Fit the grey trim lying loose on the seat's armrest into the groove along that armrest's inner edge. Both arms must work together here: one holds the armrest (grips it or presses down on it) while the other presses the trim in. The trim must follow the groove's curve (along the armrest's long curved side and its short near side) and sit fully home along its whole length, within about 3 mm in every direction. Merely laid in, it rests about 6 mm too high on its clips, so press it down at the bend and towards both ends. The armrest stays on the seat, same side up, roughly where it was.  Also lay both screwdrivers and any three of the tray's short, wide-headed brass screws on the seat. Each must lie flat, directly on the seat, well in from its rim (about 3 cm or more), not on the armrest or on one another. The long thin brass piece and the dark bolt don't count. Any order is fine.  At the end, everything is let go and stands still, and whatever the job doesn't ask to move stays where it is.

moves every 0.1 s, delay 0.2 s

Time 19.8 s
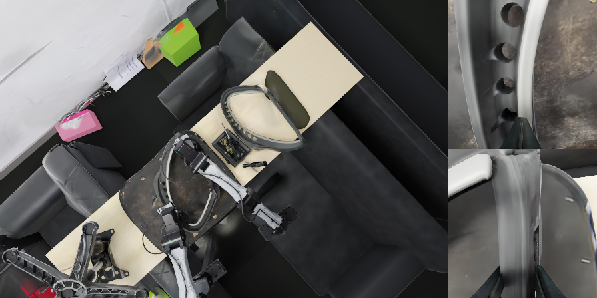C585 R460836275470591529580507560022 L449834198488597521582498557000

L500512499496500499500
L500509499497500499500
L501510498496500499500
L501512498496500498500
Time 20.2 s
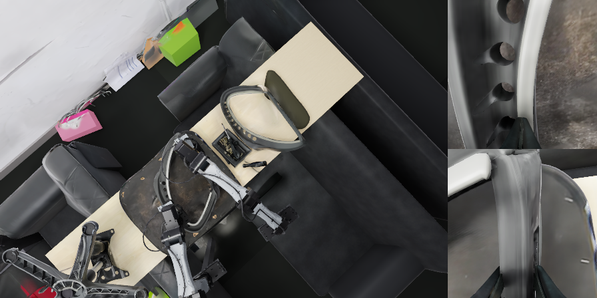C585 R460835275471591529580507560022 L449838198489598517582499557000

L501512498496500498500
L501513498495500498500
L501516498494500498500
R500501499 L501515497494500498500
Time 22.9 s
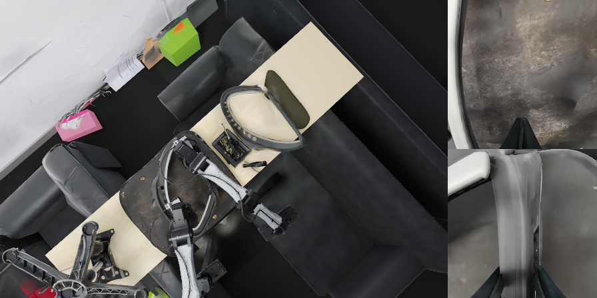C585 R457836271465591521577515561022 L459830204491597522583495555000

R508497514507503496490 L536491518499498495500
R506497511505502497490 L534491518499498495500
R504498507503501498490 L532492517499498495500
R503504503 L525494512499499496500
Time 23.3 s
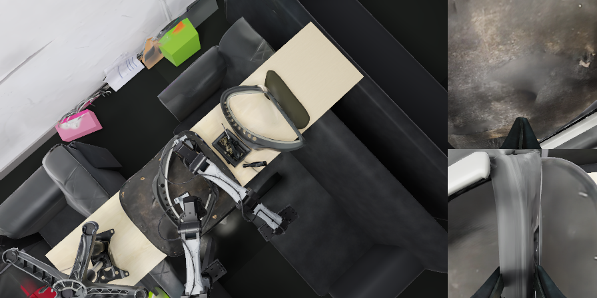C585 R458835273468591526579511560022 L471828210495598521583492555000

R503508501 L519497509499499497500
R502508500 L516500508498499497500
R502508499 L514501507497499498500
R501507500 L513501506497500498500
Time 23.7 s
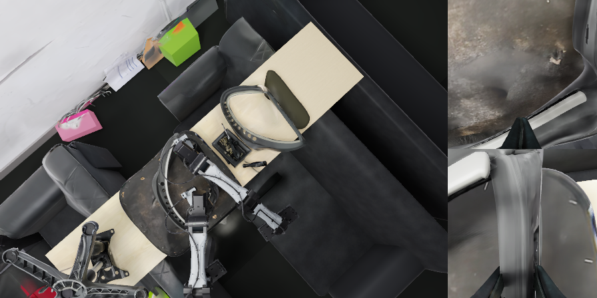C585 R459833274468590529579508560022 L478828215498598519582491556000

R501507500 L511500504
R501506500 L510499504
R500506500 L510499504499500499500
R500505500 L508498503
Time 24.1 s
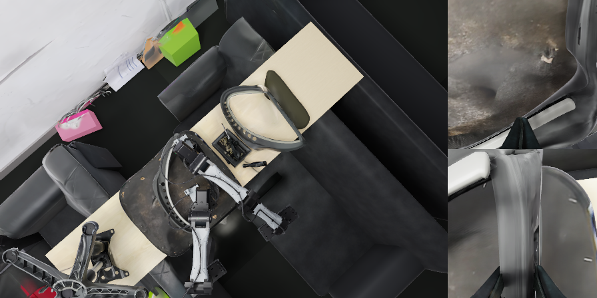C585 R459834274469591529579508560022 L481830216499599516582491557000

R500503500 L506498501
R500502499 L504496500
L503495500
L503495500
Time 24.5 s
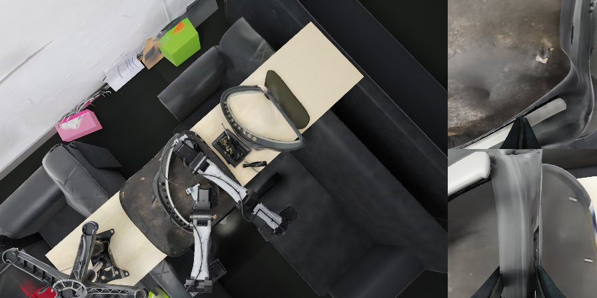C585 R459835274470591528579508560022 L483831217499599516582491557000

L503496500
L503497500
L502499500
hold
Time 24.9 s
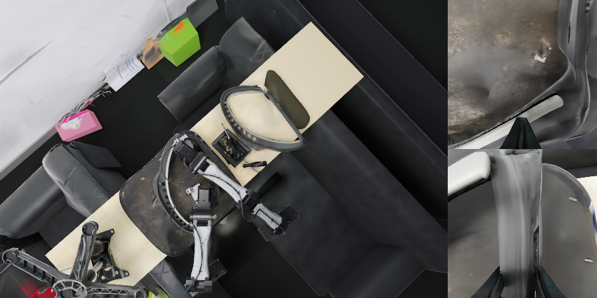C585 R459835274470591528579508560022 L483830217500599516582491557000

hold
hold
R499498500
R499498500
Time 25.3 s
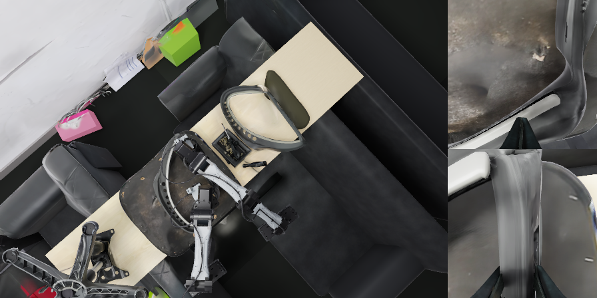C585 R459836274470591528579508560022 L483830217500599516582491557000

R499498500
R499498500 L500506501501500499500
R499498500 L501512502502500499500
R500498501 L501516502503500499500
R499498500 L500514497
R499498500 L500510496
R500498501 L500508497502500500500
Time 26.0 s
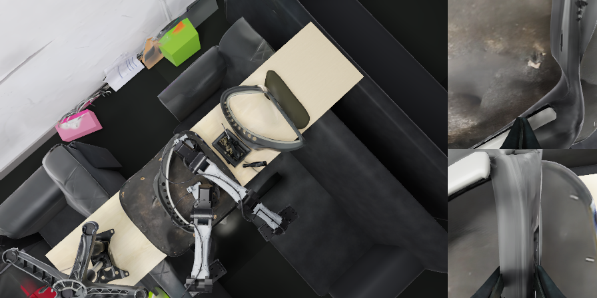C585 R459836274470591528579508560022 L484833219501598518582489556000

R500498500 L500510497
R499498500 L500510496
L500512496502500500500
L500513496
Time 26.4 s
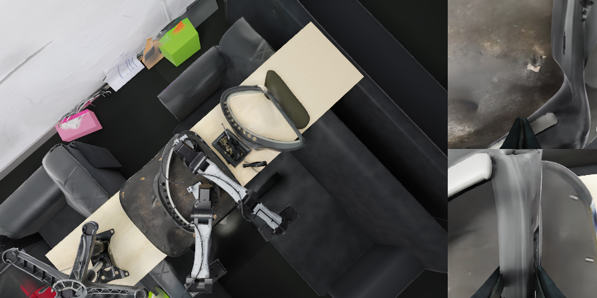C585 R459836274470591528579508560022 L484835220501598520582488556000

L500512494
L500512493
L500511493
L500511493
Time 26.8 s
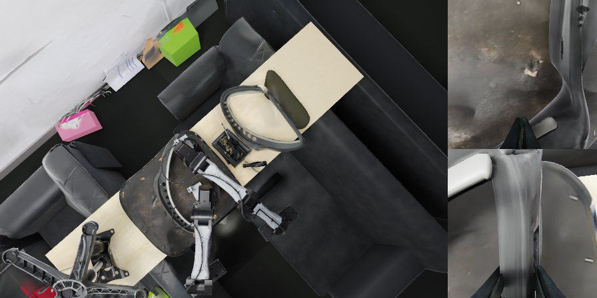C585 R459836274470591528579507561022 L484835221501597523582486556000

L500511493
L500511493
L500511493497500500500
L500511493497500500500
L500511493497500500500
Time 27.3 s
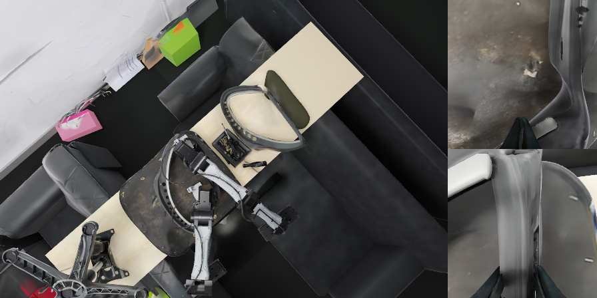C585 R459836274470591528579507561022 L484835221501597524582485556000

L500511493497500500500
L500511493496500500500
L500511492496500500500
L500511493496500500500
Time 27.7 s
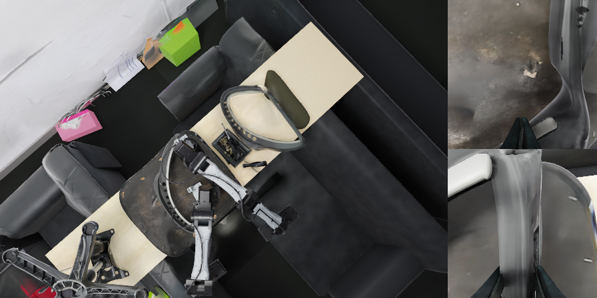C585 R460835274470591528579507561022 L484835221501597524582485556000

R500499500500500501515 L500500492499500500500
R499499500500500501515 L500490492502500500500
R501501500500500499510 L502486491505500499500
R505501503503499496500 L503481491508501499500
R505488504505500499500 L508484487510501498500
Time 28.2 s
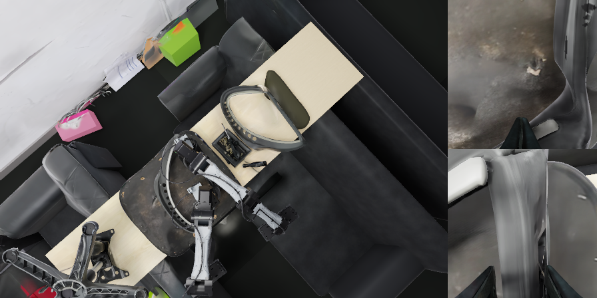C585 R458835273467591526580513559035 L484836220501597523582486556000

R506477502506501502500 L512487484511501498500
R505476501505501502500 L509488486508500498500
R500472499504505507500 L504487493506499499500
R494475498501510512500 L500487500505499499500
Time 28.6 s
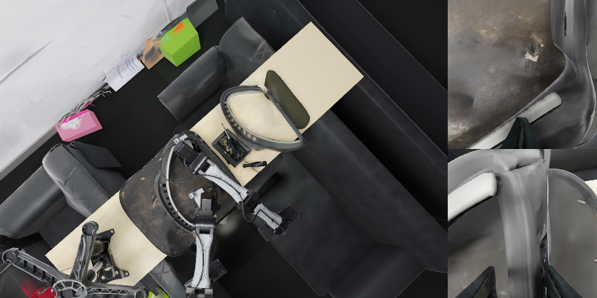C585 R457831274464589527580514559036 L487836215503596529582482554000

R491482496497514514500 L499487500505499500500
R490488492492516513500 L500486501505500500500
R486495489488517512465 L499486501505500500500
R483499488486518511465 L499487501505500500500
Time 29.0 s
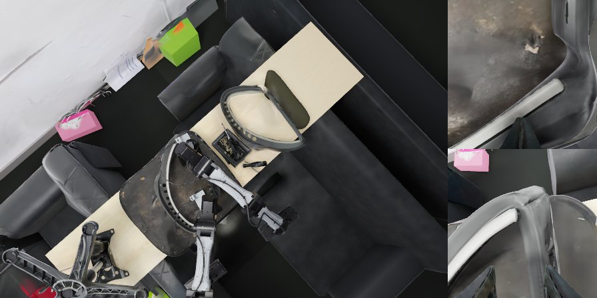C585 R455820275454582534582526550036 L487836214503595530582481554000

R479498489487519512488 L500492501503500500500
R477502491487519512500 L499498500
R478518492486519511500 L499507500498500500500
R477524495486519510500 L500513500496500500500
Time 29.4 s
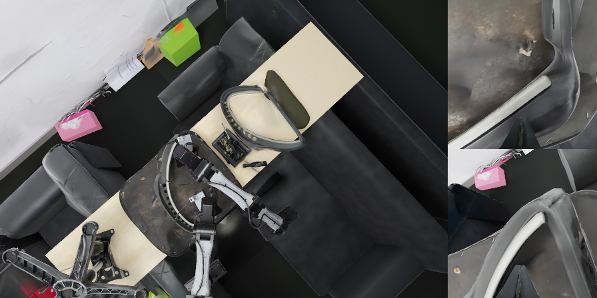C585 R451814273447578535584542534000 L487833214503594534582478553000

R486530495488514504500 L500513500496500500500
R490534495490511500500 L499515500495500501500
R492539498492508497500 L499517500495500501500
R493542498493506496500 L499518500495500501500
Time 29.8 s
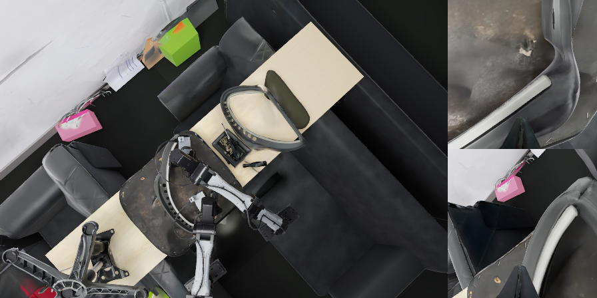C585 R444811271441572536580559513000 L487833214503594534582478553000

R493543499494505495500 L500518500494500500500
R493545498495504494500 L500517500495500500500
R493544498495504494500 L500517501495500500500
R493545498495504493500 L500516501495500500500
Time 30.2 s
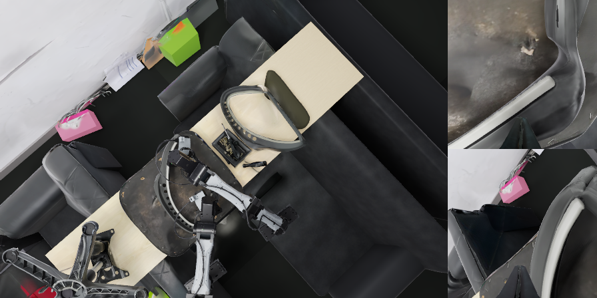C585 R442812270440571536577564504000 L487834214503595533582479554000

R496543499496503493500 L500516501495500500500
R497539500498502493500 L499515501495500501500
R499534500499501493500 L499512501496500501500
R500532499499501492500 L499511501497500500500
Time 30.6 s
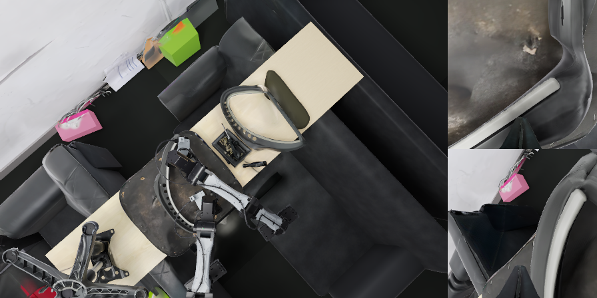C585 R441815270440572535576564499000 L487835214503595531582479554000

R499531499500501492500 L500511501497500500500
R499531499500500492500 L500511500496500500500
R500529500500500493500 L500510500497500500500
R501522501500500494500 L500506501
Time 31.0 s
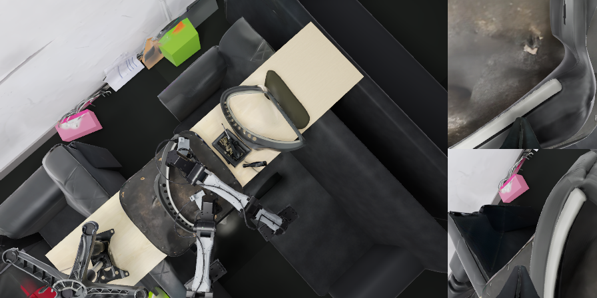C585 R440817270441572535577564498000 L487836214503595530582480554000

R501511502500500497500 L499506501
L499506501
R500496500 L499506500
R500495500 L500505500
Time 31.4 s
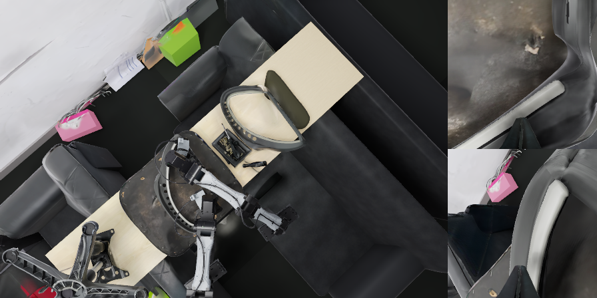C585 R440825269445576535580559496000 L487837214503595530582480554000

R500495500 L499506499
R500495500 L499505499
R500495500 L499505499
R500495500 L499505499
